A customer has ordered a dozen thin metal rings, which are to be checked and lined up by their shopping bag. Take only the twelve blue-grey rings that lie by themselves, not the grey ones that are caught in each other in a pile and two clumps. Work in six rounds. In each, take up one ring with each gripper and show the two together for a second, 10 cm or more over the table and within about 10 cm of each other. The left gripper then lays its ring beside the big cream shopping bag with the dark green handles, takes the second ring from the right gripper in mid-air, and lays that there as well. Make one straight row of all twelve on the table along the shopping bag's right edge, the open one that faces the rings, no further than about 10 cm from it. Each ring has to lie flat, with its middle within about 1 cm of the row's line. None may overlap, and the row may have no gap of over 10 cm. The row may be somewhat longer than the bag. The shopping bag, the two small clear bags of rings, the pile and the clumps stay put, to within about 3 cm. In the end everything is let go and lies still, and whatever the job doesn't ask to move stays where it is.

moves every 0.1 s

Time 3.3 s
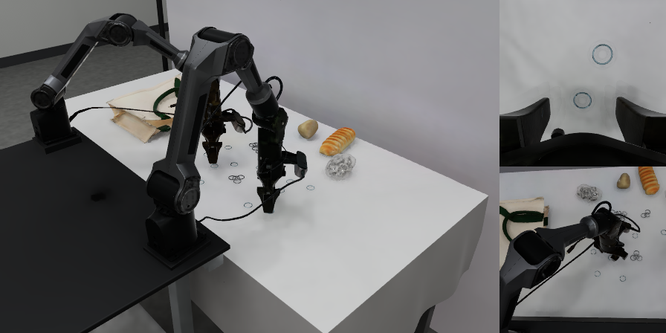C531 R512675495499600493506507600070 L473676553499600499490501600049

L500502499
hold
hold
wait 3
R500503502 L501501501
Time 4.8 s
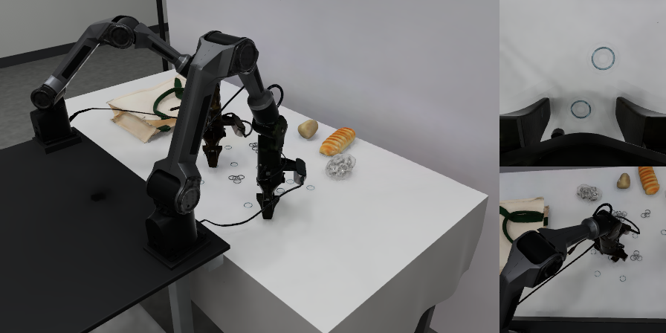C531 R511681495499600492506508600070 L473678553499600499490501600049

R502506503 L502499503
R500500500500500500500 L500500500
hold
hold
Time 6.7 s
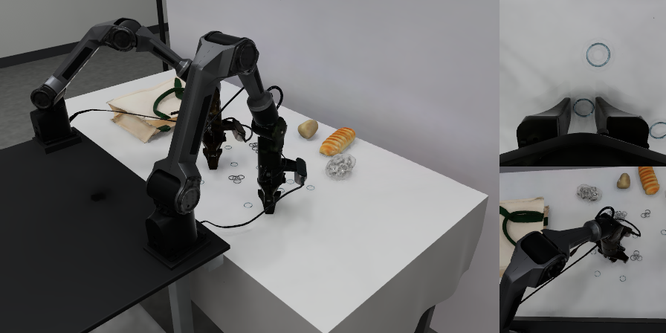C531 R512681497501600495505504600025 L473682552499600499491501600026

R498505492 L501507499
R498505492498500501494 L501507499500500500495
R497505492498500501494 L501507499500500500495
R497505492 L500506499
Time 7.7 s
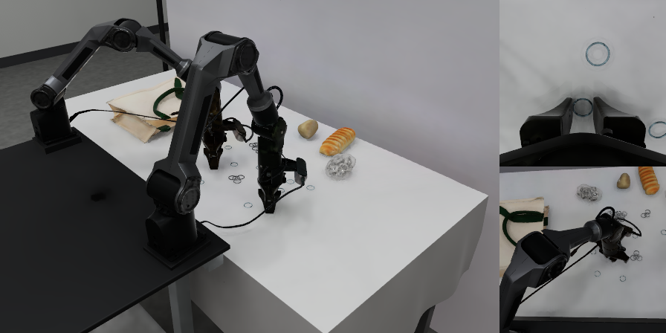C531 R512681497502600496505504600021 L474682551500600499491501600022

R496505491498500502490 L499506500500499501494
R496505491497500502490 L499506500500499501494
R497505491498500502504 L499506500500499501504
R497505492498500502500 L498506500
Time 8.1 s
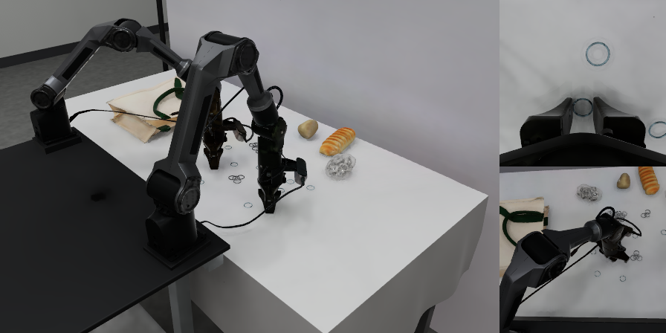C531 R512681497502600496505504600021 L474682551500600499491501600022

R496505491497500502490 L498506500
R497505491498500502490 L498506501
R496505491498500502504 L498506500
R496505491497500502500 L498506500
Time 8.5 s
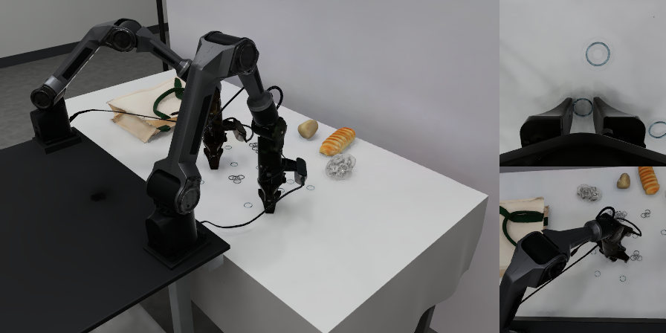C531 R512681497502600496505504600021 L474682551500600499491501600022

R497505492498500502490 L498506500
R497505492 L498506500
R496505491497500502504 L498506500
R496501491497500502500 L498501500
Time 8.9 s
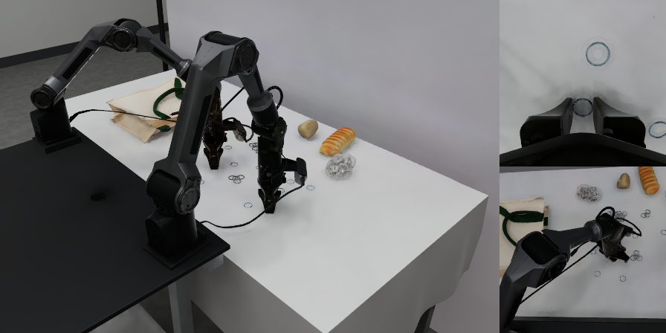C531 R512681497502600496505504600021 L474682551500600499491501600022

R496496491498500502490 L498497500
R486481499 L490483503500498501490
R476466507 L481470505500496501490
R455453527507494507490 L461456511500484501504
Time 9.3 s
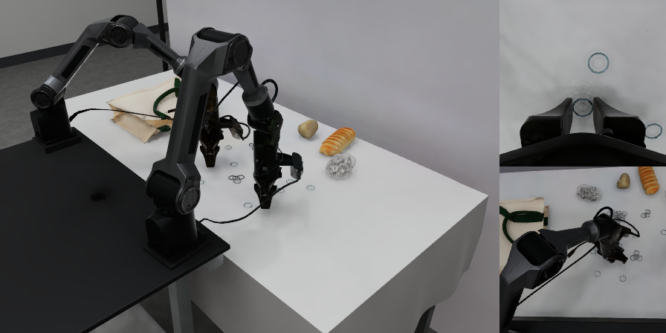C531 R508676498500600495503505600021 L470678552499600499488501599022

R438448542517489512490 L449447516500472500500
R430450550527483518490 L444449518500462500490
R428453550532479521490 L445455518500457500490
R431457548535476522490 L448461517501457499504
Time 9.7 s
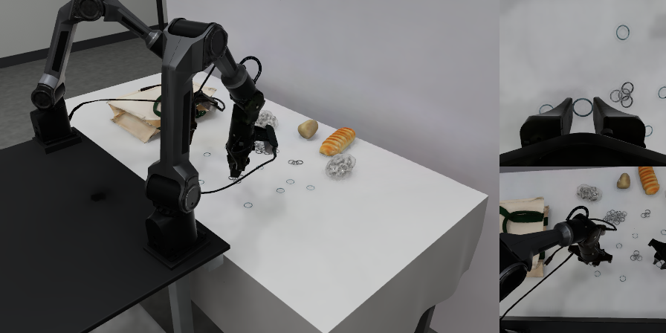C531 R487661513481596520487477596021 L451663557498600499450499587022

R433458547536475523490 L450464516501458499500
R433459547538475523490 L454467514500462500490
R431459548539475523490 L456470513500466500490
R430460549538475522490 L461474511500476501504
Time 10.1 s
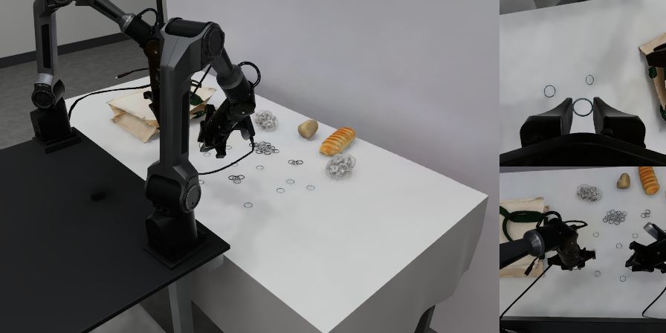C531 R466651527449574545475438574021 L438653560500600500420500560022

R430462548537476522490 L465477509500483501500
R438465545533479519490 L476481507500491501490
R446467542530483517490 L484484504500495502490
R458476534521489511490 L490489502500498502504
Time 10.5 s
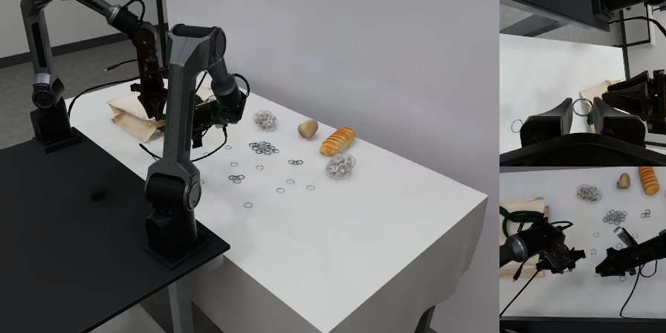C531 R446644540426546549476414546021 L431648562500600500414500551022

R466484527514494507490 L493493501
R479491518508498504490 L496494501500499500490
R489495512506499503490 L496494501
R496494508505500502505 L496494501500499500504
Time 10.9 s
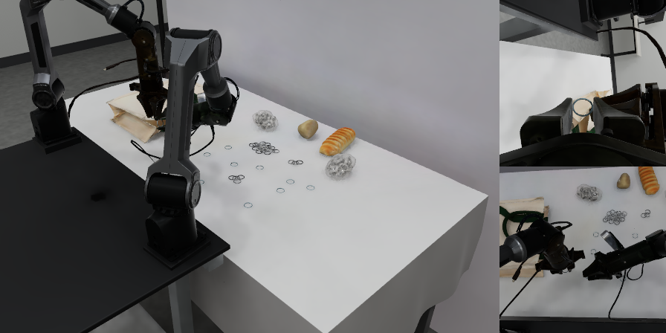C531 R439645544423541549478411540021 L431647562500600500414500551022

R499492507505500501500 L496495501
R499490506505500501500 L496496501500499501490
R499490505504500501500 L497498501
R499490505504499501500 L498499500500499501504
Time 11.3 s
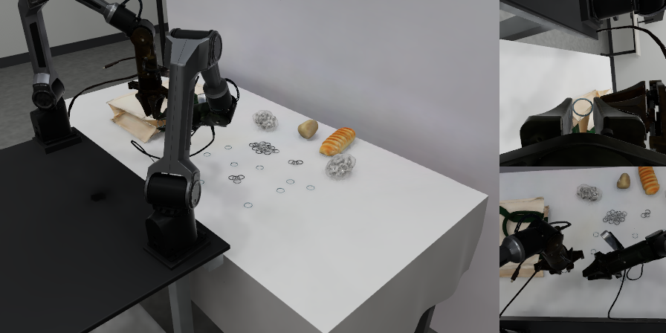C531 R439645545423541549478411540021 L430646562499600500414499551022

R499490505504499501500
R499491504504500501500 L500499500500500500490
R498493502503500501500
R499495501 L501500500500500500504
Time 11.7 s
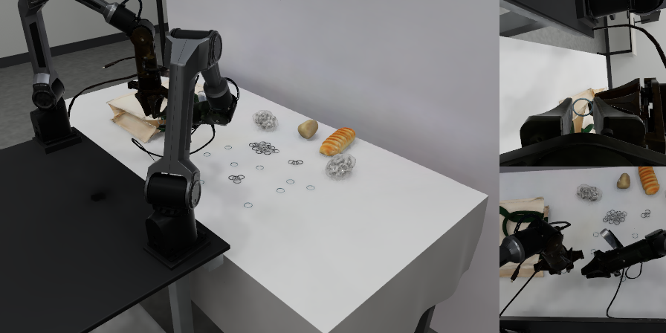C531 R439643546423539550479410538021 L430646562499600500414499550022

R499496500
R499497500 L501500500500500500490
hold
L501500500500500500504
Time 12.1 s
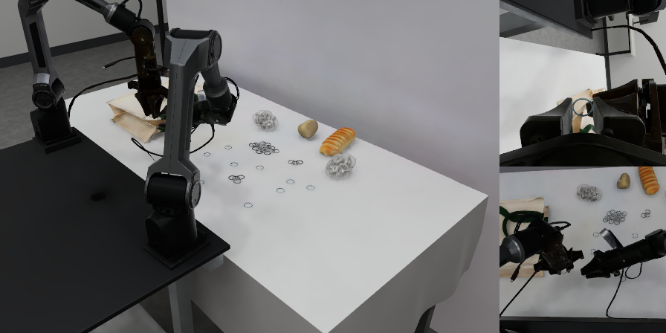C531 R439643546423538550479409537021 L430646562499600500414499550022

hold
L501500500500500500490
hold
L500500500500500500504
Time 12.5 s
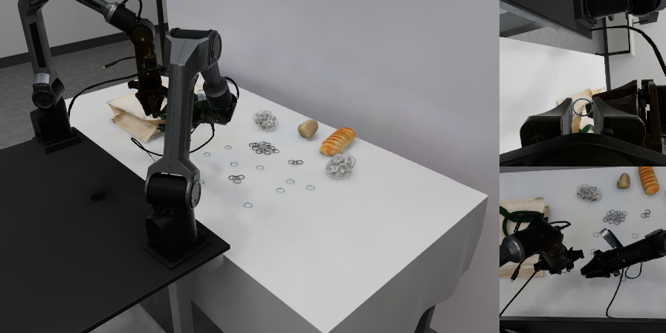C531 R439642546423538550479409537021 L430646562499600500414499550022

hold
L492514503501501501490
L484527505
L479545507503502503504
